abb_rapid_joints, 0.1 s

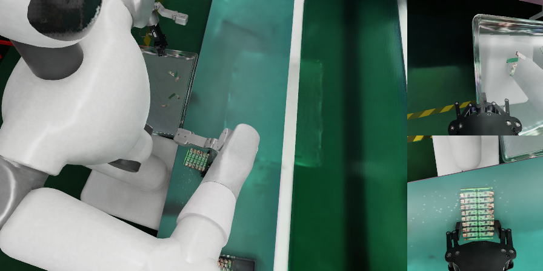R joints 85 4 -120 -85 9 -13 61, 252 41 14, -29 0 -96, 1 100 -1, 70. L joints 10 89 110 -86 -109 -45 -31, -82 467 -62, 33 -26 -91, 14 -94 32, 3. Camera 308 -167 842, -11 33 -94, 95 32 0
T_ROB_R: MoveAbsJ [84.8,4.0,-120.3,-84.8,9.3,-13.0,60.9], vmax, fine, tool0;
T_ROB_R: g_MoveTo 69.7;
T_ROB_L: MoveAbsJ [10.0,88.6,109.9,-86.0,-108.9,-44.7,-31.3], vmax, fine, tool0;
T_ROB_L: g_MoveTo 2.8;

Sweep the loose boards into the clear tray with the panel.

T_ROB_R: MoveAbsJ [88.2,5.9,-118.4,-87.8,11.7,-13.0,63.3], vmax, fine, tool0;
T_ROB_R: g_MoveTo 70.6;
T_ROB_L: MoveAbsJ [11.6,94.0,111.4,-88.3,-110.5,-46.7,-36.0], vmax, fine, tool0;
T_ROB_L: g_MoveTo 0.0;
